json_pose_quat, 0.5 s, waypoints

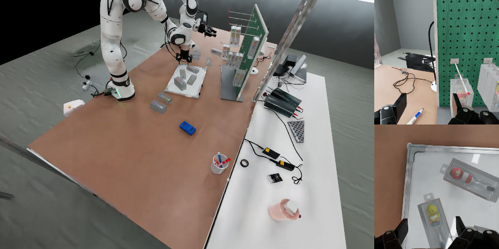R 261 -24 110, -11 13 -98, 94 35 -6, 76. L 410 310 297, 91 33 -24, 33 -94 -4, 71. Camera 851 -1152 876, -24 55 -80, 88 47 6
{"right": {"position": [0.261, -0.024, 0.110], "rotation": [0.085, -0.571, -0.816, -0.023], "gripper": 0.076}, "left": {"position": [0.410, 0.310, 0.297], "rotation": [0.116, -0.778, -0.120, -0.606], "gripper": 0.071}}

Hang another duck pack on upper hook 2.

{"right": {"position": [0.264, -0.035, 0.098], "rotation": [0.009, -0.470, -0.883, -0.002]}, "left": {"position": [0.411, 0.310, 0.299], "rotation": [0.116, -0.776, -0.122, -0.607], "gripper": 0.072}}
